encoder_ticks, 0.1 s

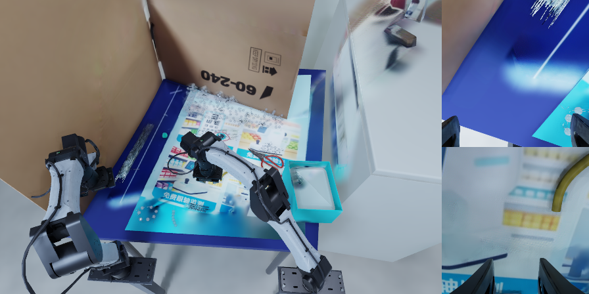R joints 50 142 133 -82 3 52, 318 46 58, 3 -4 -100, -4 -100 4, 35. L joints 24 76 63 -68 0 0, 225 413 135, 14 7 -99, 41 -91 0, 84. Camera -154 -13 972, 57 2 -82, 6 -100 1
2611,3661,3562,1120,2082,2637,35,2326,2918,2763,1279,2047,2052,84

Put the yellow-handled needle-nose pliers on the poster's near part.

2509,3616,3547,1131,2055,2637,35,2326,2918,2763,1279,2047,2052,84
